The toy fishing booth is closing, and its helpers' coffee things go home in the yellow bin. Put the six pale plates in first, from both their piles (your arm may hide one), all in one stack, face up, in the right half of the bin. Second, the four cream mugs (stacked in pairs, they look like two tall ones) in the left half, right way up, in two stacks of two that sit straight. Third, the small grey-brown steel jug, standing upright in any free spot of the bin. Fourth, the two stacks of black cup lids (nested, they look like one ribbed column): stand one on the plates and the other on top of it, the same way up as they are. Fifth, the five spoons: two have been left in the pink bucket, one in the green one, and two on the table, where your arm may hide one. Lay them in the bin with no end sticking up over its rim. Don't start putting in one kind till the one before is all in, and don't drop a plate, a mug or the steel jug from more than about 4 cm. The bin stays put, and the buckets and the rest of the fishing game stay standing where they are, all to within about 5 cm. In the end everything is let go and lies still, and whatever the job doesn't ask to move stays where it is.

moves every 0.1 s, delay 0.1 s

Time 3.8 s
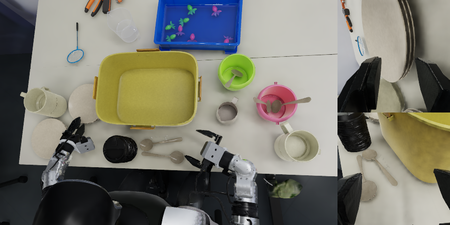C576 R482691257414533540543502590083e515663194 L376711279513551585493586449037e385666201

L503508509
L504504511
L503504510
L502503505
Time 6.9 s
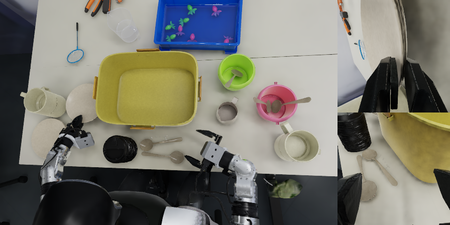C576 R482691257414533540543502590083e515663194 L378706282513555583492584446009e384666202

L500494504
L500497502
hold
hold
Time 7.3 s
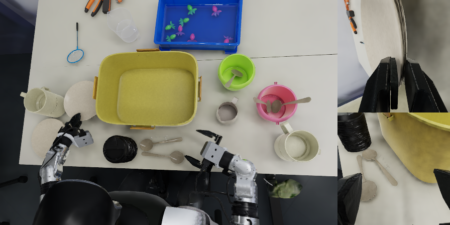C576 R482691257414533540543502590083e515663194 L378704284513552584492585448009e383666203

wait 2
L496486505502502500492
L493472511505504500492
L491460515507505500492
L491457516508505500492
L492456515508506500492
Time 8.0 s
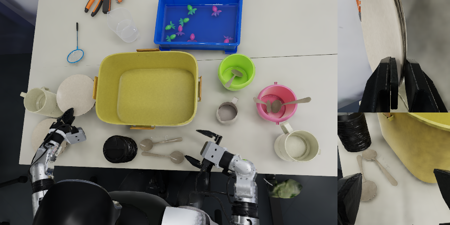C576 R482691257414533540543502590083e515663194 L376694288517547587489588454009e380663205

L493455516508507501493
L498456515507509501492
L503456515506510501492
L517465512504513502493
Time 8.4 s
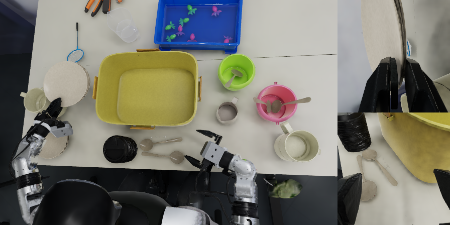C576 R482691257414533540543502590083e515663194 L374678294525539588482592464009e375658210

L527474509502514502493
L528484505500513503493
L534493502498513503493
L536499501497512504492
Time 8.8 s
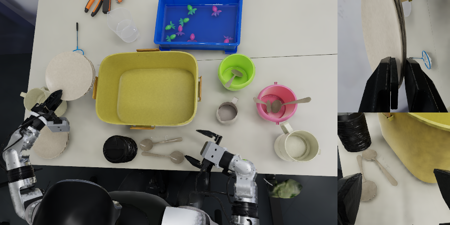C576 R482691257414533540543502590083e515663194 L383669297538538584473592471009e373654215

L541502501497513504493
L541503501496513504493
L541505501495513504493
L541507501494512505493
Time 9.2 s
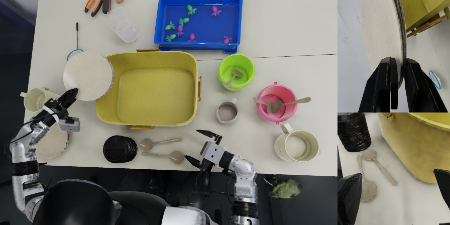C576 R482691257414533540543502590083e515663194 L398669297550543575463589473009e373654219

L541509501494512505493
L541510501494512505493
L541511501493512505493
L540513501492511506493
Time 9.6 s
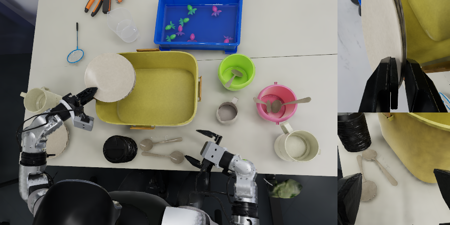C576 R482691257414533540543502590083e515663194 L413671298558551563453585475009e375655226

L540514502491510506493
L539515502491510506493
L538517502491510506493
L537519502490510507493
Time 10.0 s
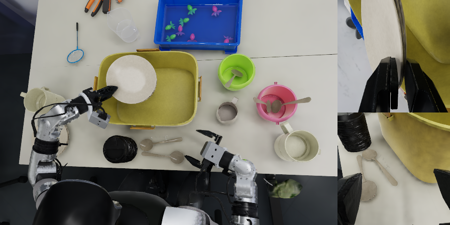C576 R482691257414533540543502590083e515663194 L428674299563560550444579476009e381655236

L536519503490510508493
L535521503490509509493
L534523504490508509493
L533523504490507509493
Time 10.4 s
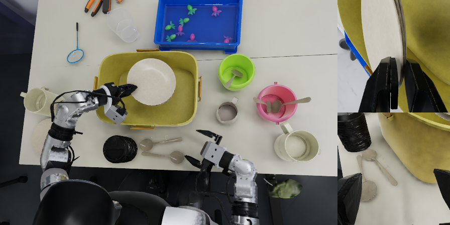C576 R482691257414533540543502590083e515663194 L441680300563569535435572475009e390655246

L528526506490503508493
L523529506490500508493
L513531505494499506493
L506529504498499504493
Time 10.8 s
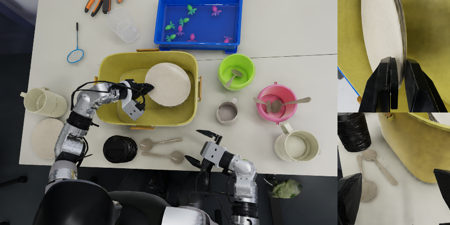C576 R482691257414533540543502590083e515663194 L451689301559577524429563470009e400654253

L502528504499500506493
L505527502498501508493
L503523501498502509493
L499520501498501509492
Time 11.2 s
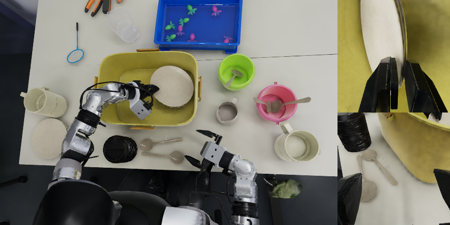C576 R482691257414533540543502590083e515663194 L453697302556580523427560467009e405654254

L495517497498501509492
L494515495497501509492
L493513494498501508492
L493513494497501508492
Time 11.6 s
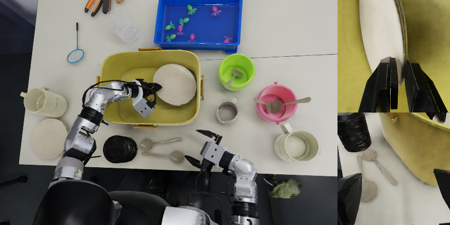C576 R482691257414533540543502590083e515663194 L455698304556579523427561468009e408653255

L493513495498501508524
L493513494497501508524
L498504498499501502516
L504495502
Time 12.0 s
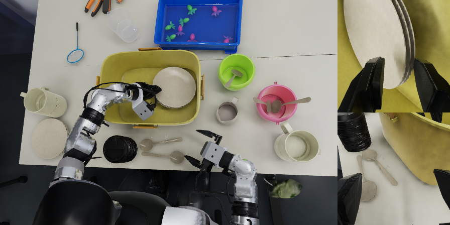C576 R482691257414533540543502590083e515663194 L451703302548585520422552466031e408654255

L504496502
L503497501
L502498501
L502498500
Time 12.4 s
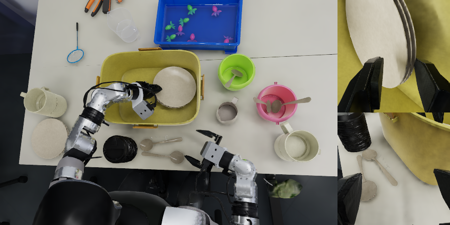C576 R482691257414533540543502590083e515663194 L452703302549585520422553467032e408653255

L502498500
L498495499
L494491497
L493486497
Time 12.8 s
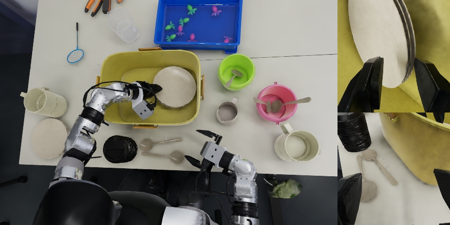C576 R482691257414533540543502590083e515663194 L452701302549585520422553468032e407653255

L493484498
L494484498
L496483499
L497489499
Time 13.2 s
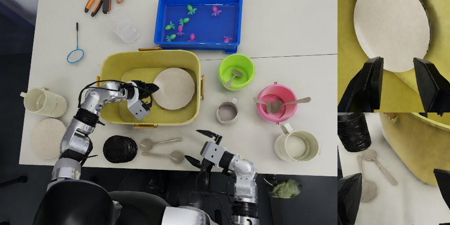C576 R482691257414533540543502590083e515663194 L451695301550584520422554469032e404653254

L497496500
L497500501
L496502501
L496502501
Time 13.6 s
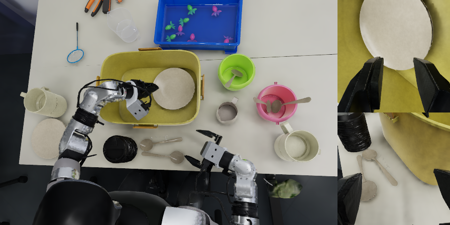C576 R482691257414533540543502590083e515663194 L451693301551584520422554469032e404653254

L496502501
L496501501
L497501500
L498501500
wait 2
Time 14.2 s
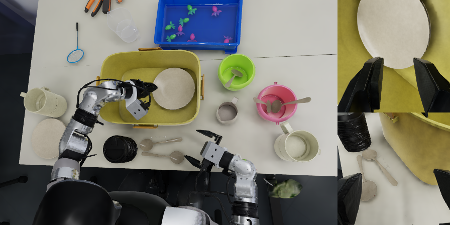C576 R482691257414533540543502590083e515663194 L450694301550584520422554467032e403653254

hold
R500482501501499501460 L500483500
R500464501501497502460 L499466499500499498500
R510462507497502502465 L497456497501496493500
R519470514493508502484 L495455494502493489500
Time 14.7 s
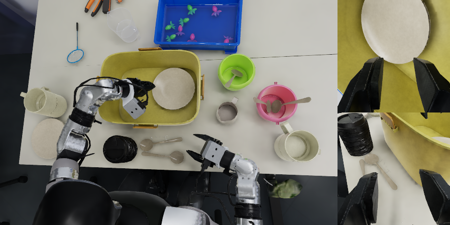C576 R482684257414533538541502591045e517660194 L449687301550584520423554466032e401653254

R523479516491511501494 L493460493501492488500
R525485514490512500500 L486464491501491488500
R528489513489513499500 L479468490501489488500
R527492511490513499500 L477473490502489489500
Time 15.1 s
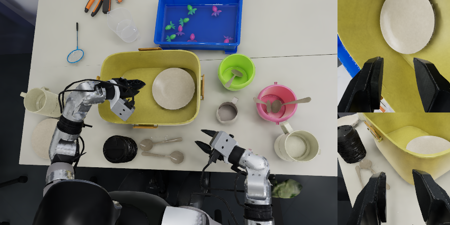C576 R490677262418537544551512585034e522655195 L444675298557577527435563458032e394654250

R529494509491513499500 L474479490502489491500
R532496507492513498500 L469486489501488493500e470497474
R535496506492513496500 L464490488500488494500e469495471
R526496505495510497500 L477492491500492494500
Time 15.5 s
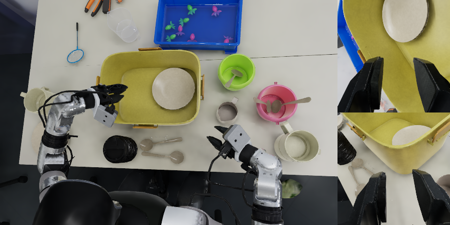C576 R499676264426544551563520575034e525651196 L432670294559572536447568449032e385656241

R527496503496510497500 L478496491501492494500
R532497502495511496500 L471500490501490496500
R538497502494513495500 L463502488501489498500
R529496502496510496500 L474498493502492498500
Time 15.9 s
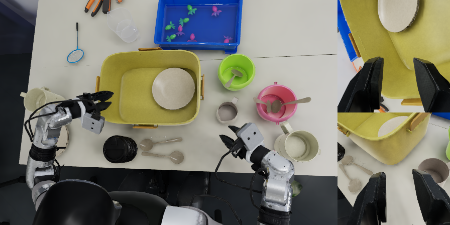C576 R509676265434552555572522565034e526648196 L422671289558570542457570442032e378655231

R531497501496510496500 L473500492502492498500
R536498500495511495500 L470504488502490498500
R542498499494513493500 L463507485502488499500
R532498499496510494500 L475500491503492500500
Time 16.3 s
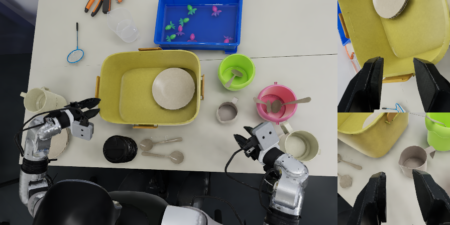C576 R519675264444558558580523555034e527645196 L411673285554569548467570437032e374655221

R532498498497510494500 L474501492503492501500
R537499497496511494500 L471506487503491501500
R544499496495513492500 L464512483502488501500
R534499497497510494500 L474506489503492501500
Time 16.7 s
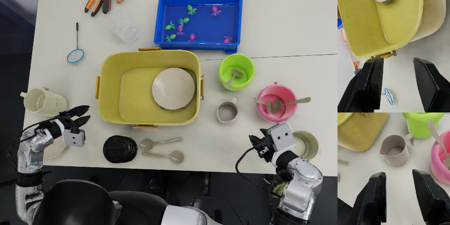C576 R530676263454565561587520544034e528642196 L402676280549568555474571435032e374655211

R534499496497510494500 L474506489503492502500
R538499495496511493500 L470511484502490502500
R545499494496513491500 L464516480501487502500
R535499495497510493500 L472511486501491502500
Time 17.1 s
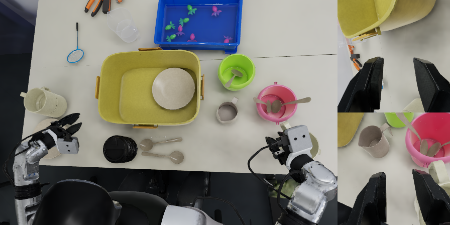C576 R541677261466571562593516532034e529640198 L392679275542566562482573434032e375656202

R536499494497510493500 L473511485502491503500
R539499494496510492500 L471515481501489503500
R545500492495512491500 L466519476501487503500
R535501493496509493500 L473513483501491503500
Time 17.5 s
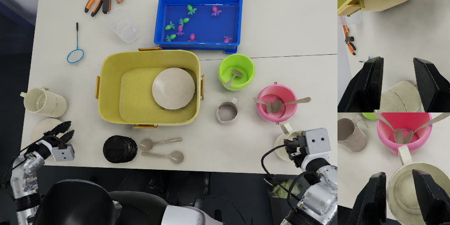C576 R553677259479576561597510521034e530638200 L383684270532565569490575434032e379657195

R532501492497509494500 L474514482501491503500
R533501492497509493500 L472517478500490504500
R537500492496510493500 L467522473500488504500
R529500493496507494500 L475516479500491503500
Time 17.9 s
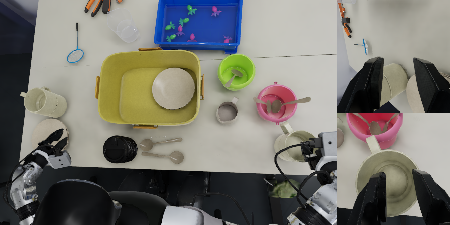C576 R564678257491579560599504510034e531637203 L374688264522563574496577436032e382658190

R517501493497504496500 L475517478500491503500
R508501494498502498500 L473519476500490503500
R505498498 L469523471499488504500
R504498498 L476518476498491503500
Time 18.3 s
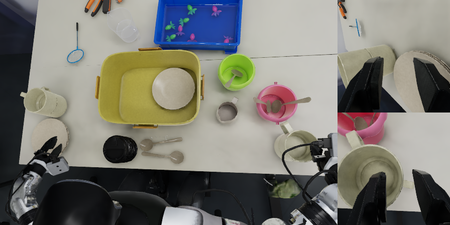C576 R569679256496581558600501506034e531636206 L365694258511561578502579438032e385660187

R504497499 L476518475499490503500
R503497500 L475518474499490503500
R503497500 L474520472499490503500e502496493
R502497501 L478517475498492503500
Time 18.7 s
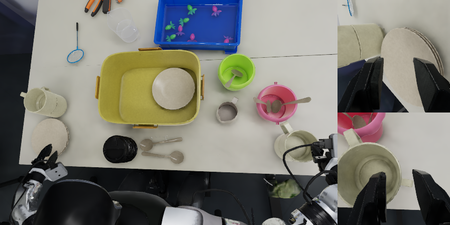C576 R569679255496582558600501506034e531636206 L356699252499559580507580441032e387660186

R502498500 L483515478498493503500
L487513481498494502500
L488511483498495501500
L490509484497496501500
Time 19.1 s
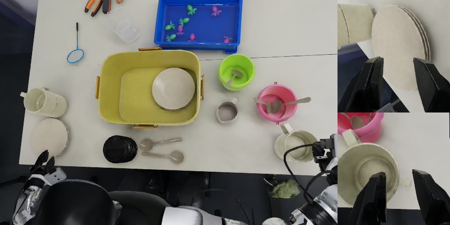C576 R570678255497582558600500505034e531636207 L351703247491558581509581443032e387660186

L492508486497497501500
L492507487498497501500
L492507487498497501500
L492507487498497501500
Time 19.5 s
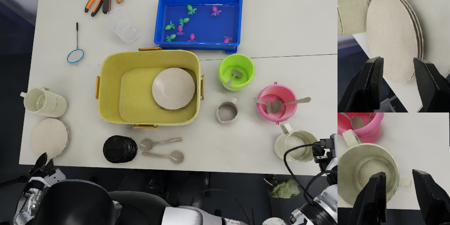C576 R570678255497581558600500505034e531636207 L348705245488558581511582443032e387660186

L494506488497498501500
L496505489497499501500
L498503491497500501500
L498503491497500501500
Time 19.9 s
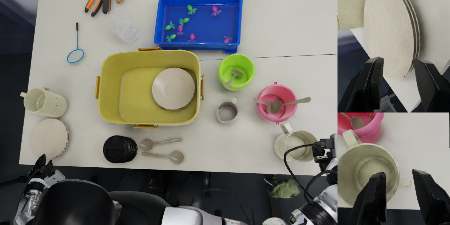C576 R570678255497581558600500505034e531636207 L347706244486557581512582444032e387660186

L499503491497500500500
L499503492497500500500
L499503494
L500502496
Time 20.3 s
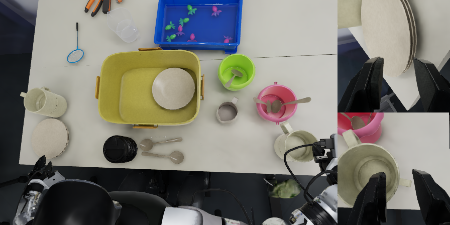C576 R570678255497581558600500505034e531636207 L346706243486558580512581443032e386660186

L500501497
hold
hold
hold
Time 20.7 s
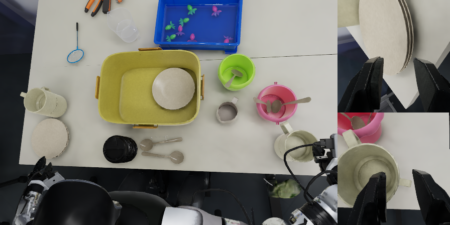C576 R570678255497581558600500505034e531636207 L346707242485559579512581442032e386660186

L499509503
L498518506501501500500
L498521506
L499521502
L499514505
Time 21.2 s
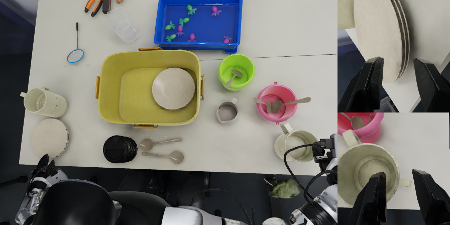C576 R570678255497581558600500505034e531636207 L346711244487558580511582443032e385661190

L497507509
L497503512
L498503511
L499503507
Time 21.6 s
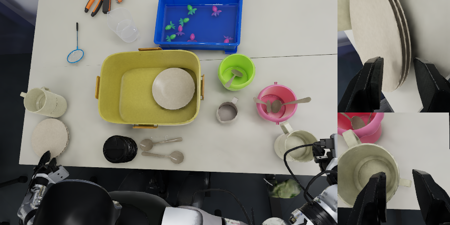C576 R570678255497581558600500505034e531636207 L345713248486557581511582444032e383662193

L500503503
L500503501499500500468
L500503500499500500468
L500500502500500501483
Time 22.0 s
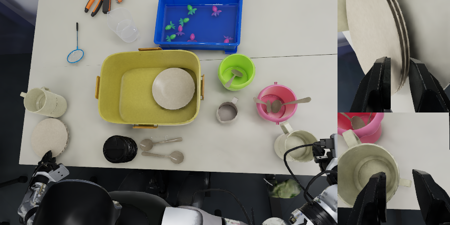C576 R570678255497581558600500505034e531636207 L345714249486558581511582443016e383662194

L501504499498500500487
L501503499498500500488
L501503498499500499488
L501503499
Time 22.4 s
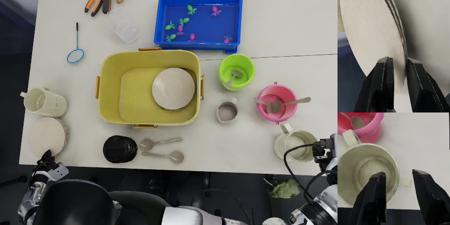C576 R570678255497581558600500505034e531636207 L345713250486557581510582444014e383662194

L501503499
L500502499
L501502499
L501502499
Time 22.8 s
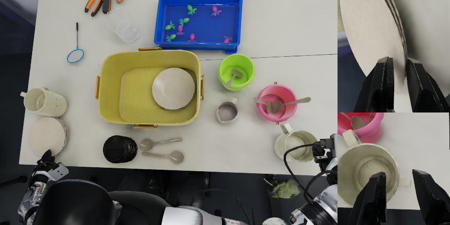C576 R570678255497581558600500505034e531636207 L345713250486556581511583445014e383662195

L501502499
L501497498
L501492498
L502485497
L502480497
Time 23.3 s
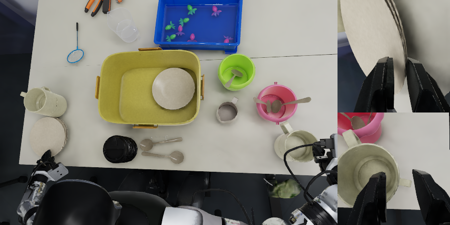C576 R570678255497581558600500505034e531636207 L345712249486558580510581442014e383662193

L501475499
L501472501
L500479502503500501490
L499486503503500501491
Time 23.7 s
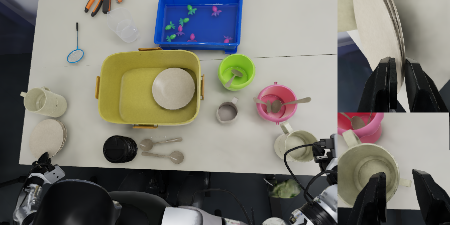C576 R570678255497581558600500505034e531636207 L346707247487560579511580441009e385661189

L498492503503500501493
L499493502503500501493
L499493502503500501493
L499493502503500501493
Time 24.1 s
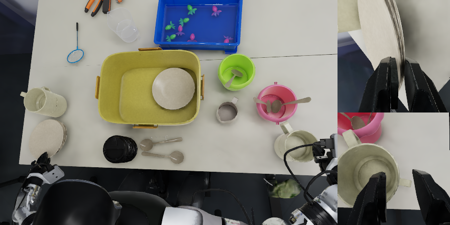C576 R570678255497581558600500505034e531636207 L346706247487561578511580440009e385661189

L498493503503500500493
L498494503503500500493
L498494503503500500493
L498495503
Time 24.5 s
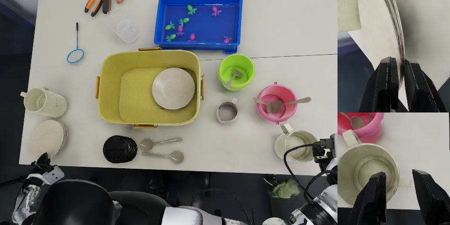C576 R570678255497581558600500505034e531636207 L346706247487561578511580440009e385661188

L498496503
L499497503
L500498502
hold
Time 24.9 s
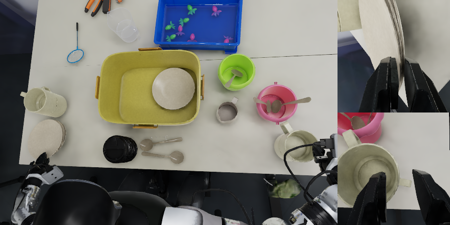C576 R570678255497581558600500505034e531636207 L346705247487559579511581442009e385661188

hold
hold
hold
L505488496503502500493
L510476492506503500493
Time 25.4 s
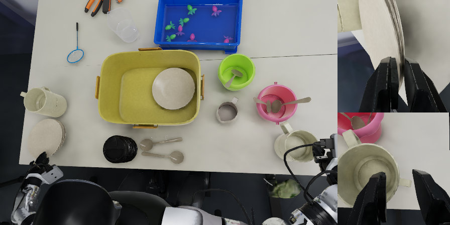C576 R570678255497581558600500505034e531636207 L346704248487559580511581442009e385660188

L516465492509506499493
L520461495511508499493
L526457502513511499493
L532455505513513499493
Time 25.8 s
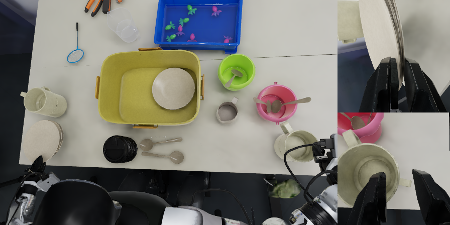C576 R570678255497581558600500505034e531636207 L351693245493551586507586449009e388657182

L538457516513516498493
L541462523512519498493
L538474527509518498493
L535483527506517499493
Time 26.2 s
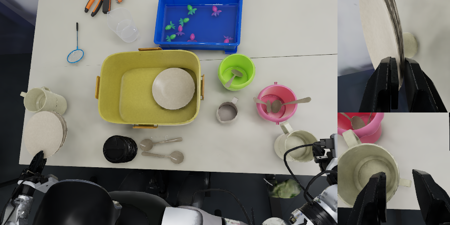C576 R570678255497581558600500505034e531636207 L363679251511538592499593462008e388655179

L531490525504514499493
L530492525503514499493
L531494526502514499493
L532494526502514499493
